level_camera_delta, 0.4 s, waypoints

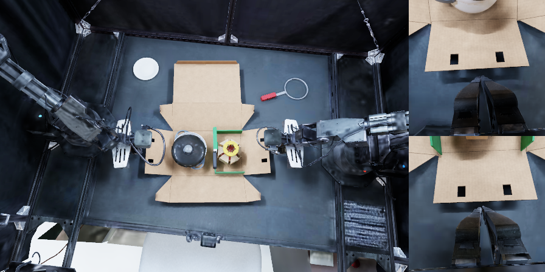R 246 847 203, -35 94 0, 0 0 100, 0. L -210 849 202, 35 94 -1, 2 -2 -100, 0. Camera 897, 1 96 29, 100 -1 0

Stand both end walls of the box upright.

R498500502500500499500 L500502502501501501500
